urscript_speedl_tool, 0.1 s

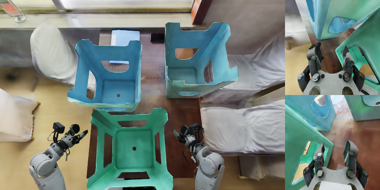R 208 983 110, -55 43 72, 80 50 32, 65. L -344 961 109, 57 39 72, 81 -44 -39, 65. Camera 1205, 0 95 31, 100 0 0

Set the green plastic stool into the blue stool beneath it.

speedl(in_tool([0.002, -0.053, -0.057, 0.48, 0.02, 0.36]), a=5) # right
rq_move(167) # right
speedl(in_tool([-0.011, 0.067, -0.041, -0.50, 0.12, -0.39]), a=5) # left
rq_move(167) # left
